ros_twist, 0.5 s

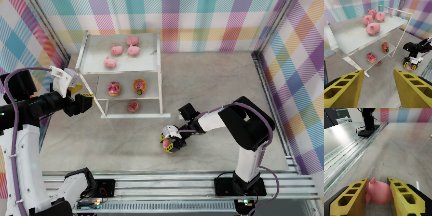R 176 -1 26, -37 82 -44, 92 38 -6, 37. L 258 259 332, 67 -54 -51, -62 -78 1, 58. Camera -107 1 854, 50 1 -87, -1 -100 -1

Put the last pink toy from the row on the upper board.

right_twist: {linear: {x: 0.024, y: -0.004, z: 0.085}, angular: {x: 0.07, y: -0.10, z: -0.01}}
right_gripper: {position: 0.030}
left_twist: {linear: {x: 0.000, y: 0.000, z: 0.000}, angular: {x: 0.00, y: 0.00, z: 0.00}}
left_gripper: {position: 0.059}
